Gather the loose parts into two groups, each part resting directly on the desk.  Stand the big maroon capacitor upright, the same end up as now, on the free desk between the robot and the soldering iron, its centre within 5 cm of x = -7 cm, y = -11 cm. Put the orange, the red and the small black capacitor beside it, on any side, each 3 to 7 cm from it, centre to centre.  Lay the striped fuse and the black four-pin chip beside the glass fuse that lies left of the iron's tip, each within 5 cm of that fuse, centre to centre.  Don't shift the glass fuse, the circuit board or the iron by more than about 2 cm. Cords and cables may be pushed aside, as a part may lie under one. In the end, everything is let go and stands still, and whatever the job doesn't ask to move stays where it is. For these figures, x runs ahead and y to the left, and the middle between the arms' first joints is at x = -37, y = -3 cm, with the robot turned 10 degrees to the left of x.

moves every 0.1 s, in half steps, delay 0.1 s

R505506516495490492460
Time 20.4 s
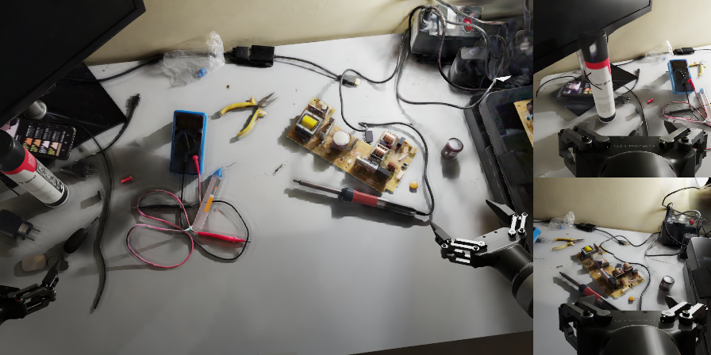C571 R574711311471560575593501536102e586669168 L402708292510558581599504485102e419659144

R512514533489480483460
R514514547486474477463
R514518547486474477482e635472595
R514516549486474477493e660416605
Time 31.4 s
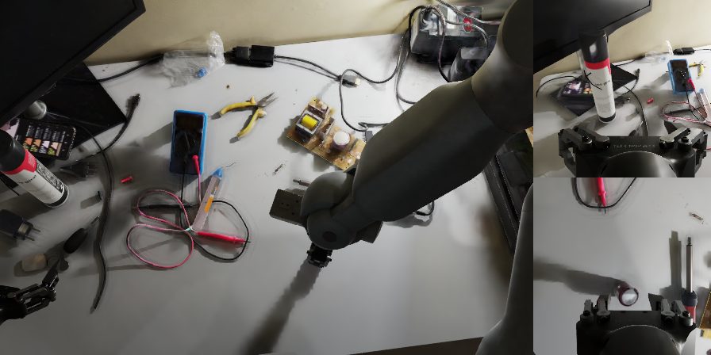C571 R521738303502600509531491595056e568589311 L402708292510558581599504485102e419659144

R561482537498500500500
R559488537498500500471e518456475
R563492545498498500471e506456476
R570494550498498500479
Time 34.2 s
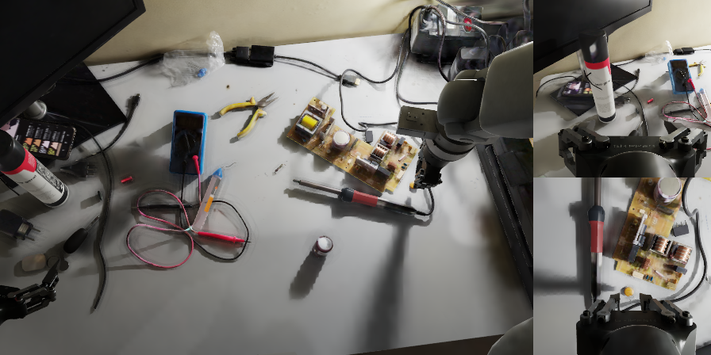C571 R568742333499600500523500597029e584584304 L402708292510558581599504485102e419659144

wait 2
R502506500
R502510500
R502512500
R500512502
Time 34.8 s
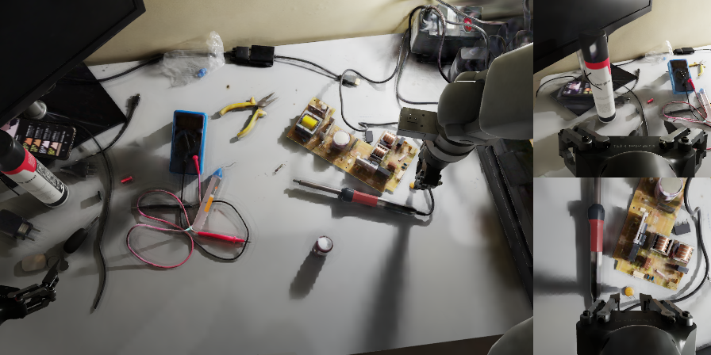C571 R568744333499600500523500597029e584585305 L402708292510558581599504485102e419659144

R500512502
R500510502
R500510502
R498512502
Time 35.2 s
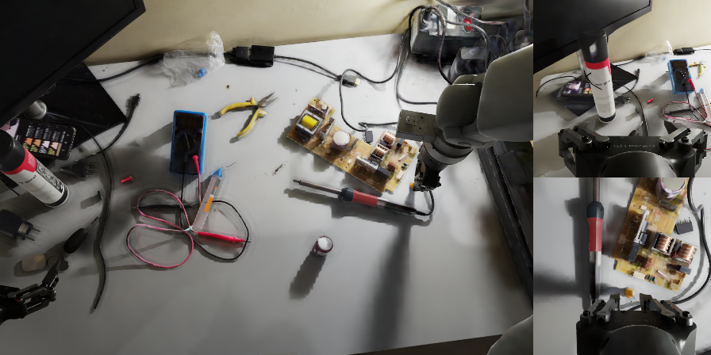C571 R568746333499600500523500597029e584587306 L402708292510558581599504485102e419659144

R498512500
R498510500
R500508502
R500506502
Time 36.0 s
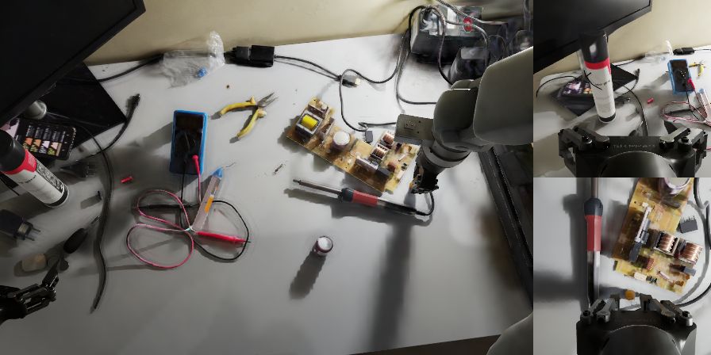C571 R568749333499600500523500597029e583589307 L402708292510558581599504485102e419659144

hold
R500498500
hold
R500500498500500500471
R500502498500500500471
R500502498500500500482
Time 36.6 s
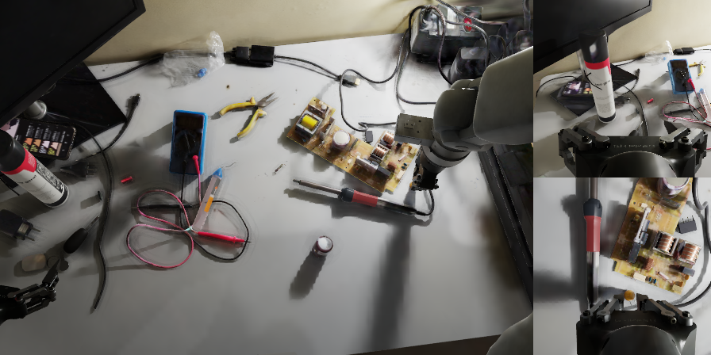C571 R568749333499600500523500597015e583589307 L402708292510558581599504485102e419659144

R500502498500500500486
R500502498500500500485
R500500498498500500485
hold
hold
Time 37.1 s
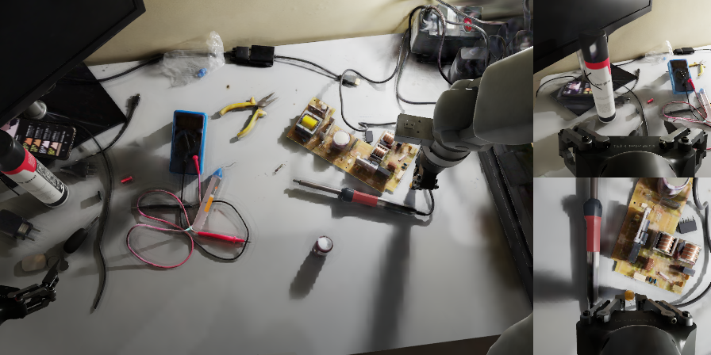C571 R568749333499600500523500597015e583589307 L402708292510558581599504485102e419659144

hold
hold
R498476498
R494452496
R475428480502504500490
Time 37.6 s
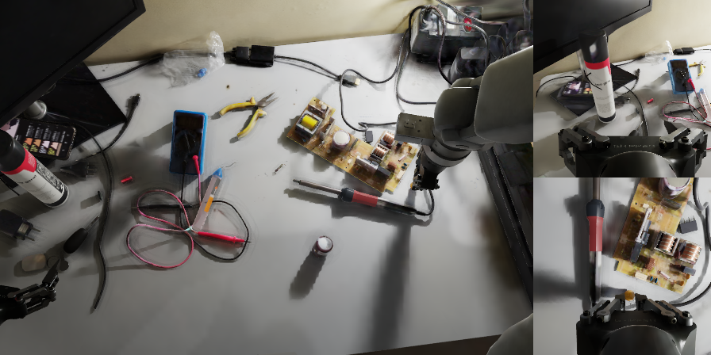C571 R568745332499600499523501597015e583585305 L402708292510558581599504485102e419659144

R457422461
R444450448500502500490
R440480447e503484488
R440494443498502502490e500498498
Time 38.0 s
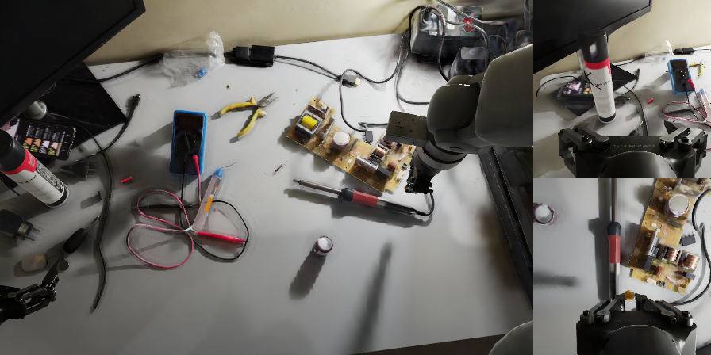C571 R559735324501600500526499597015e583577301 L402708292510558581599504485102e419659144

R457496461
R461498463
R453498458500502498490
R440500445
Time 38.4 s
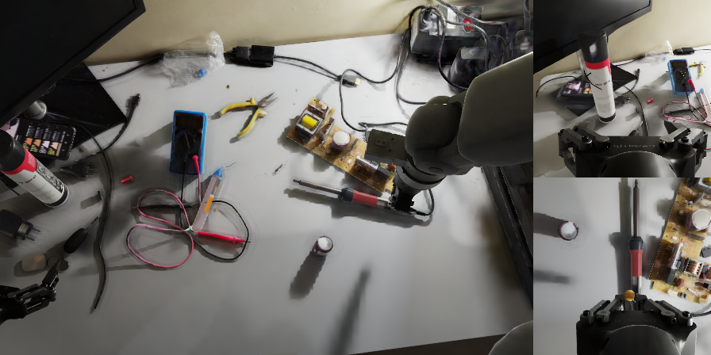C571 R550735316500600500529500596015e582577301 L402708292510558581599504485102e419659144

R457500461
R459504461e463498513
R453510456500502500490e456506519
R446512448
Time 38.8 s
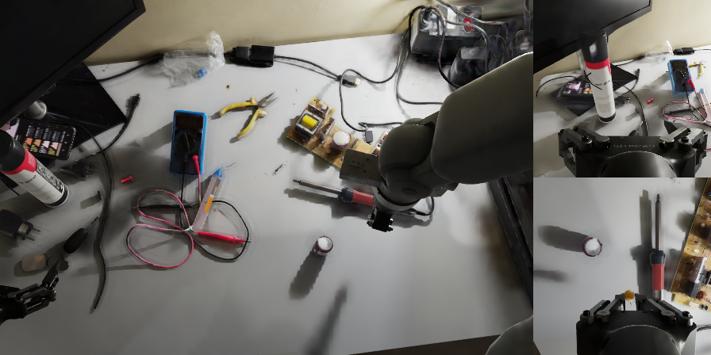C571 R541736308500600500530500595015e577578304 L402708292510558581599504485102e419659144

R463510461
R476520476500500502490
R483530485
R485532485
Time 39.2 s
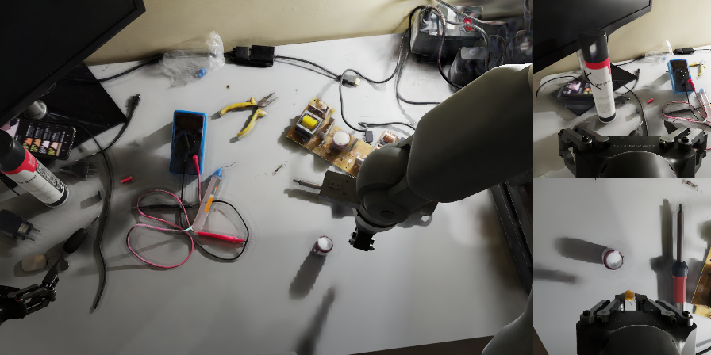C571 R536740302500600500530500595015e572582308 L402708292510558581599504485102e419659144

R487526493
R488520495500502500490
R490512497
R492510501
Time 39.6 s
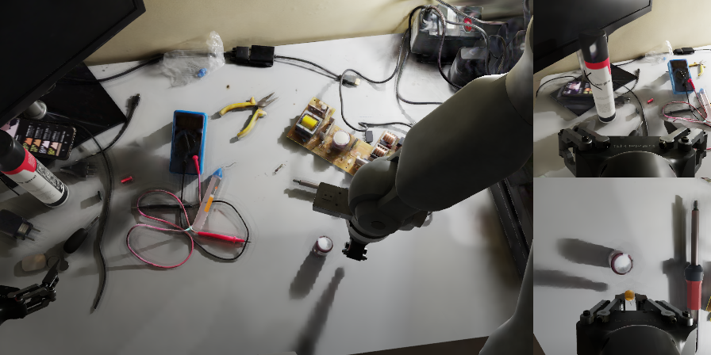C571 R534745300500600499531501595015e571587310 L402708292510558581599504485102e419659144

R496510504e510516505
R496510504e512518505
R498510504
R498510504
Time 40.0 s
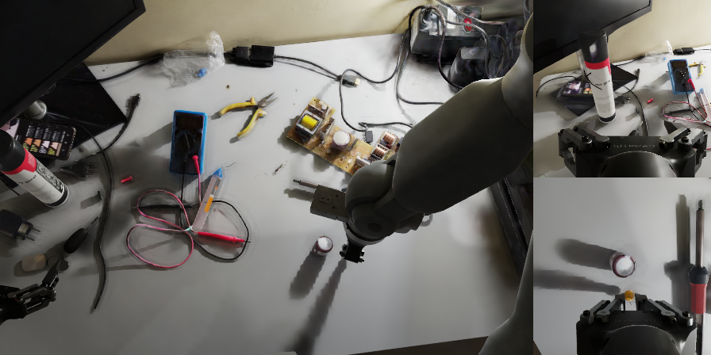C571 R534747300500600499531501595015e571590311 L402708292510558581599504485102e419659144

R498510504
R498506504502500500514
R498502506502500500513
R496500504500500500511
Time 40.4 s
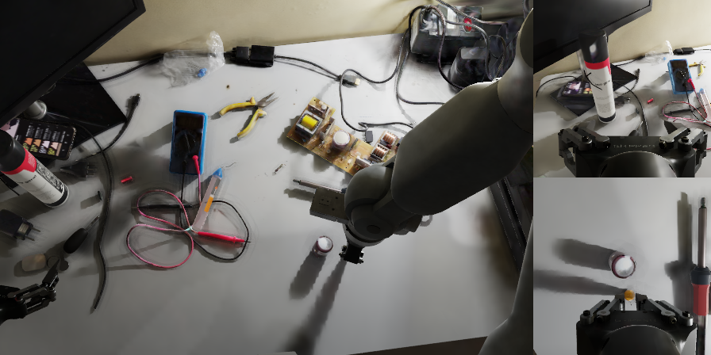C571 R534749300500600500531500595024e571592312 L402708292510558581599504485102e419659144

R496498504
R496498502
hold
hold
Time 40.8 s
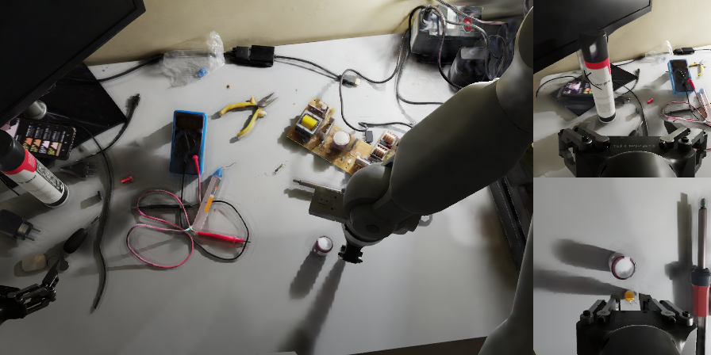C571 R533749300500600499531501595027e571591311 L402708292510558581599504485102e419659144

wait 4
R502476504
R504452506
R514434529500496500482
R527426546500494500482
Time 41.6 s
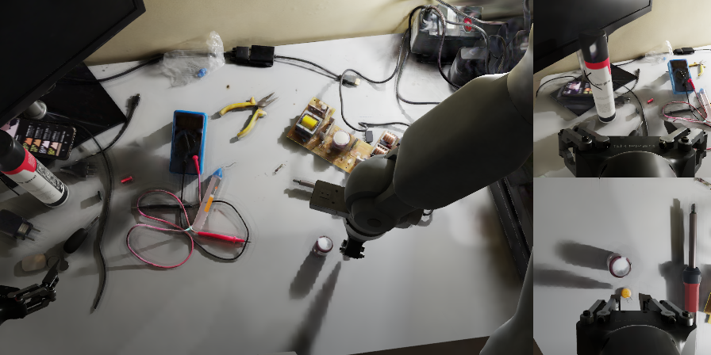C571 R534741302500600498529501596022e573585309 L402708292510558581599504485102e419659144

R537452567502496500487
R539482571
R543498571502500498500e490486495
R528498548e480488498
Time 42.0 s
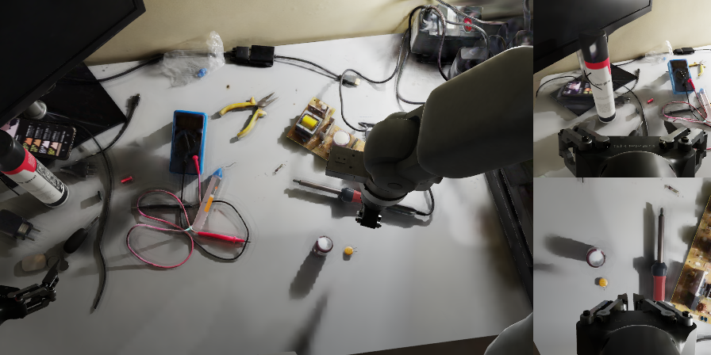C571 R541734315500600499527501596009e576577304 L402708292510558581599504485102e419659144

R528498548502498498500
R532500555500496498500
R541502571
R527502546
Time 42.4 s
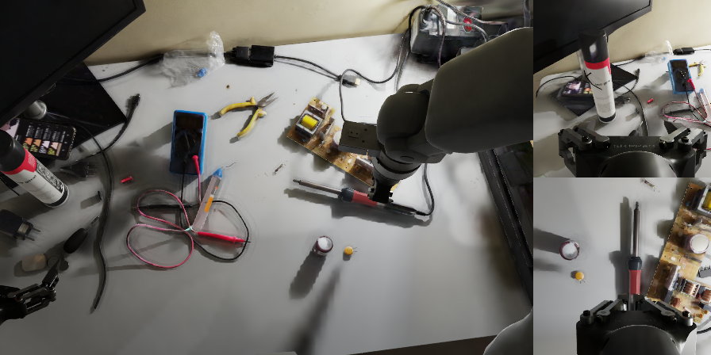C571 R546734325501600500524500597009e574576304 L402708292510558581599504485102e419659144

R527502546500498500500
R532502553
R543502571500498498500
R529502546
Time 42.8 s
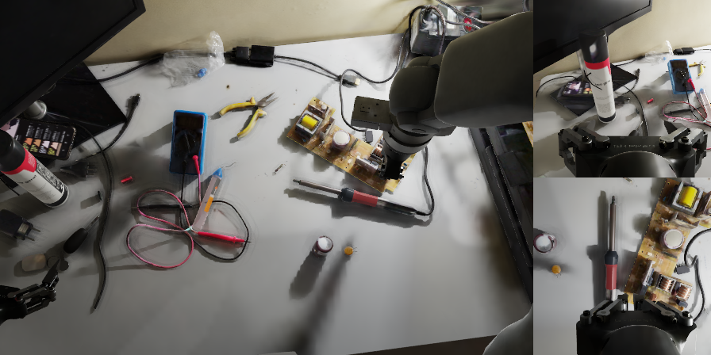C571 R551734335501600499522501597009e574578305 L402708292510558581599504485102e419659144

R529502546
R532502553500498500500
R541502569502498498500e515526509
R529502546e518520505
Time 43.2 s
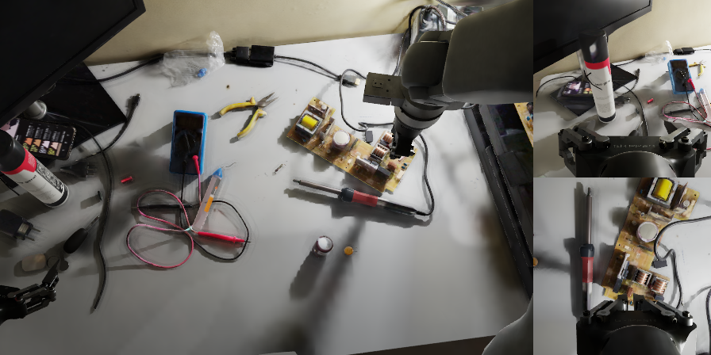C571 R557734346502600499520500598009e574580306 L402708292510558581599504485102e419659144

R525504544500500500500
R530504552498496500500
R539504571
R528504548
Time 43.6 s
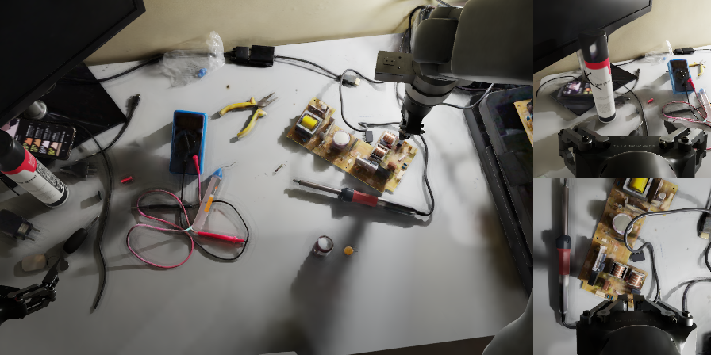C571 R562734356502600499519501598009e575585308 L402708292510558581599504485102e419659144

R525514538502498498500e509530509
R522524532e509536513
R520526532500498500500
R518520527
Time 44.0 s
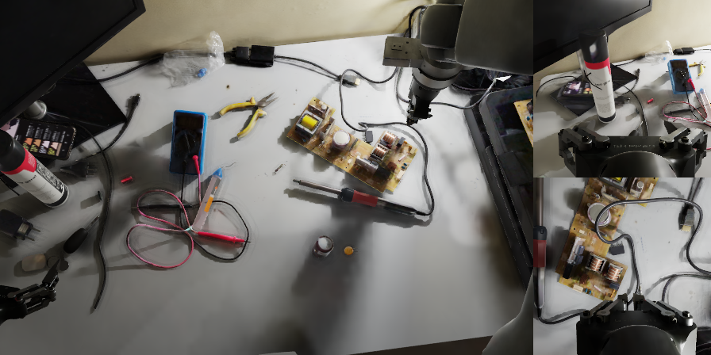C571 R566738363503600499518500598009e576591310 L402708292510558581599504485102e419659144

R514514521
R509516515
R507516511
R506516506
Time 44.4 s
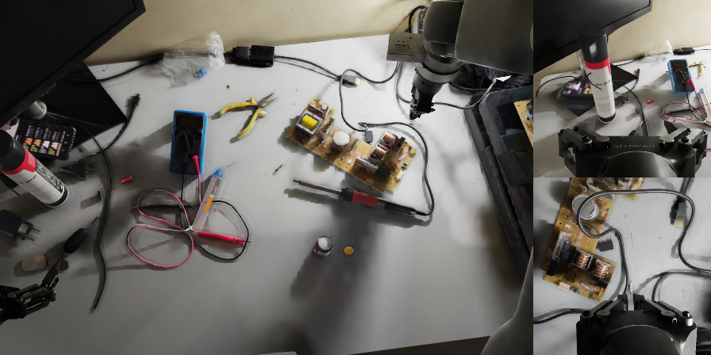C571 R568741366503600500517500598009e575595312 L402708292510558581599504485102e419659144

R504512506498498500500
R502512506
R504512506
R504512504e510514501
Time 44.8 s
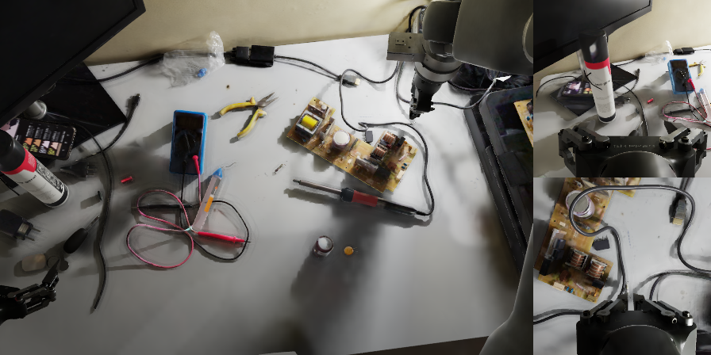C571 R569743368503600499517500599009e575598313 L402708292510558581599504485102e419659144

R504508502
R502504500
R504502498
R504502498
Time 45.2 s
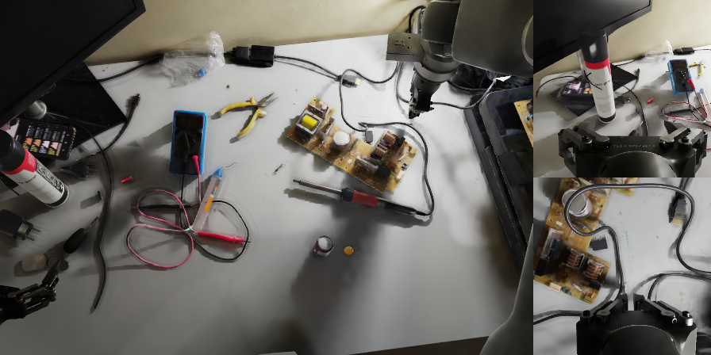C571 R569744369503600499516501599009e575599313 L402708292510558581599504485102e419659144

R504502498
R504502498
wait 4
R500506498
R500510498
R500510500
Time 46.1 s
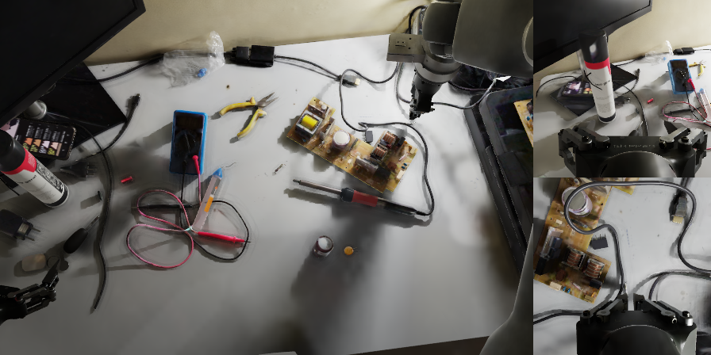C571 R569745368503600498517501599009e576600313 L402708292510558581599504485102e419659144

R500510502
R498510502
R498510500
R498508500
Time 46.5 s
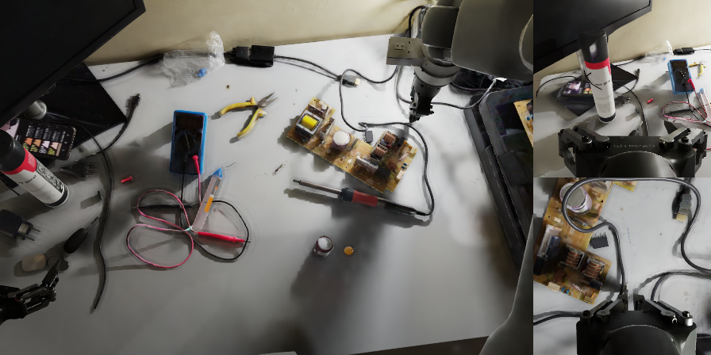C571 R570747368503600498517501599009e576601313 L402708292510558581599504485102e419659144

R498508498
R498508498
R496510498
R496510498
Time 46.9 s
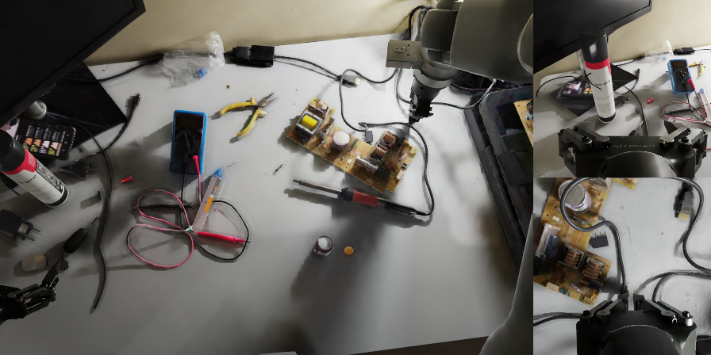C571 R570748367503600499517501599009e576602314 L402708292510558581599504485102e419659144

R498508500
R498508502
R498508502
R496508502
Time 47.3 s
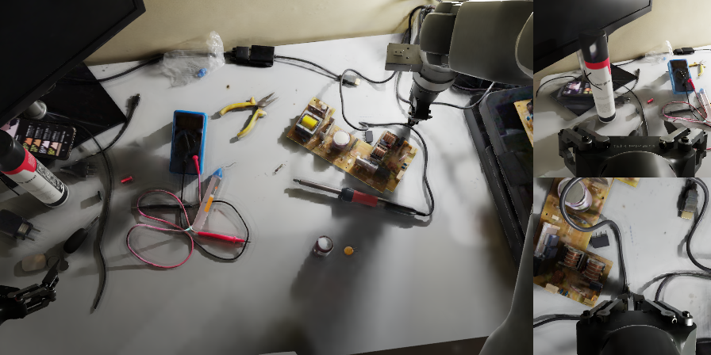C571 R570749367503600499517501599009e576603314 L402708292510558581599504485102e419659144

R500500500
R500500500
hold
hold
R500502500500500500491
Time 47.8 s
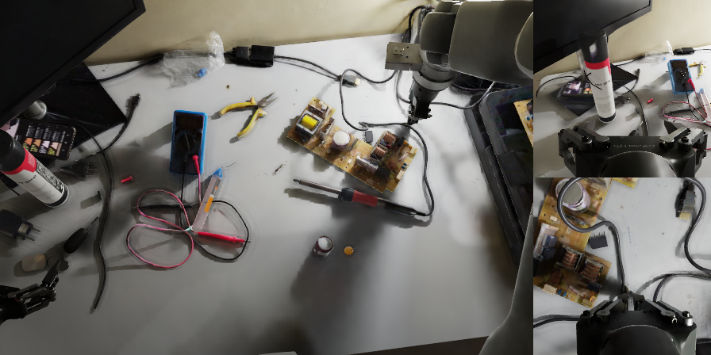C571 R570749368503600499517501599009e576604314 L402708292510558581599504485102e419659144

R500502498500500500491
hold
hold
hold
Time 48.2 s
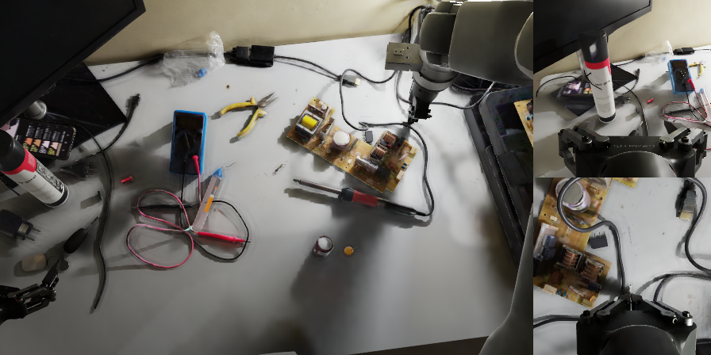C571 R570750368503600499517501599003e576602313 L402708292510558581599504485102e419659144

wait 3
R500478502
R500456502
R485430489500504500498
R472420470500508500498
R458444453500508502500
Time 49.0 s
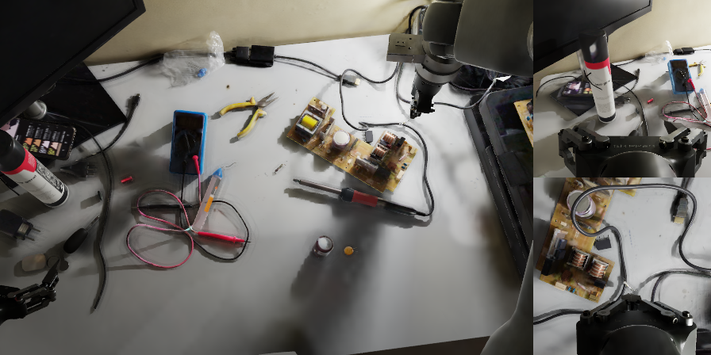C571 R567738365503600499519501598000e577595311 L402708292510558581599504485102e419659144

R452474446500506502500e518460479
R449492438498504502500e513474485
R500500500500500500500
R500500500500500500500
